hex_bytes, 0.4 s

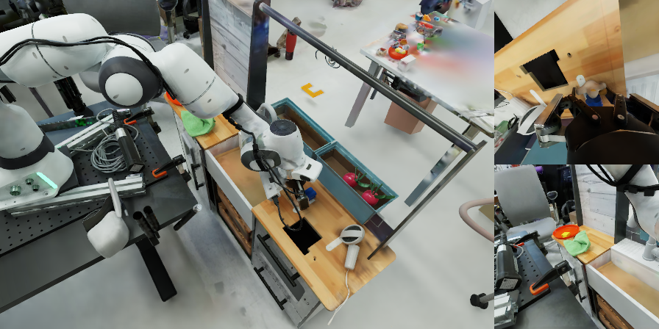R 189 908 528, 27 96 -9, -21 15 97, 68. Camera 927, 1 80 60, 100 -1 0

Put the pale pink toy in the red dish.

8A381F65A7FE7FA7FDADE
